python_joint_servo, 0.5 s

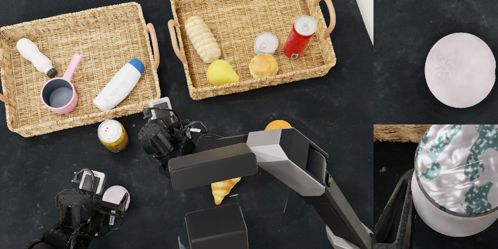R joints 63 119 -96 2 -57 21, 396 42 99, 76 5 -64, 5 -100 -1, 49. L joints -37 58 -30 -4 20 6, 259 204 103, 59 -31 -75, -46 -89 0, 93. Camera 72 59 1142, 28 -7 -96, -23 -97 0
right.servo_j([1.094, 2.080, -1.673, 0.040, -1.000, 0.360])
right.gripper.move(0.049)
left.servo_j([-0.654, 1.008, -0.522, -0.066, 0.342, 0.097])
left.gripper.move(0.093)

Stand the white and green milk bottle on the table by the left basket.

right.servo_j([1.091, 2.119, -1.663, -0.003, -1.002, 0.350])
right.gripper.move(0.006)
left.servo_j([-0.770, 1.038, -0.495, -0.077, 0.453, 0.028])
left.gripper.move(0.094)
